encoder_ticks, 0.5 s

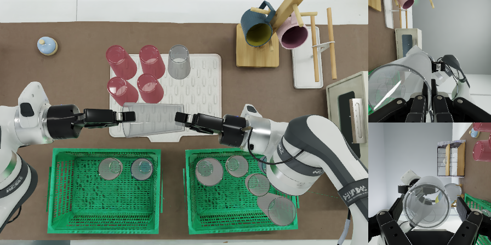R joints -16 0 36 -128 112 114 -44, 524 -5 302, 21 98 1, 0 1 -100, 86. L joints -27 -4 15 -126 -92 103 31, 524 96 342, 8 -99 -7, 0 -7 100, 7. Camera 453 -16 879, 11 -2 -99, -1 -100 2
1867,2054,2454,589,3324,3350,1551,86,1738,1998,2216,617,996,3224,2406,7

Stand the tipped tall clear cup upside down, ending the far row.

1869,2070,2456,611,3315,3366,1556,29,1738,1998,2216,616,996,3226,2407,3
